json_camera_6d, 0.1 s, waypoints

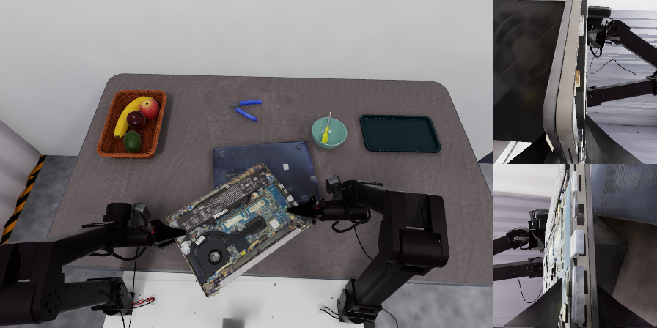R 128 135 787, -98 6 20, 21 40 89, 21. L -173 191 757, 100 -3 10, 7 -51 -86, 16. Camera 849, -1 -49 -87
{"right": {"position": [0.128, 0.135, 0.787], "rotation": [0.031, -0.916, 0.400, 0.210, 0.398, 0.893], "gripper": 0.021}, "left": {"position": [-0.173, 0.191, 0.757], "rotation": [-0.071, -0.859, 0.508, 0.070, -0.512, -0.856], "gripper": 0.016}}

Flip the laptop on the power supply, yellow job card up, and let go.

{"right": {"position": [0.128, 0.109, 0.734], "rotation": [0.121, -0.807, 0.578, 0.123, 0.590, 0.798], "gripper": 0.000}, "left": {"position": [-0.174, 0.154, 0.710], "rotation": [-0.072, -0.751, 0.657, 0.032, -0.660, -0.751], "gripper": 0.000}}
